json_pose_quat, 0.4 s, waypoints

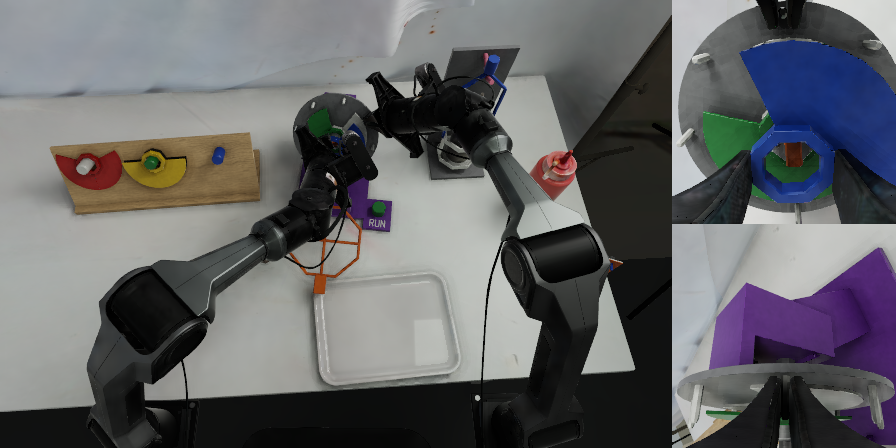R 521 -81 185, 48 52 -70, -48 -51 -71, 5. L 464 -2 168, 84 -12 -53, -52 -45 -72, 42. Camera -5 -8 871, 42 0 -91, -2 -100 -1
{"right": {"position": [0.521, -0.081, 0.185], "rotation": [0.359, -0.859, 0.339, -0.138], "gripper": 0.005}, "left": {"position": [0.464, -0.002, 0.168], "rotation": [0.206, -0.729, 0.481, -0.441], "gripper": 0.042}}

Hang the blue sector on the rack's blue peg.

{"right": {"position": [0.522, -0.084, 0.184], "rotation": [0.360, -0.856, 0.345, -0.138], "gripper": 0.000}, "left": {"position": [0.438, 0.024, 0.170], "rotation": [0.177, -0.738, 0.526, -0.384], "gripper": 0.030}}
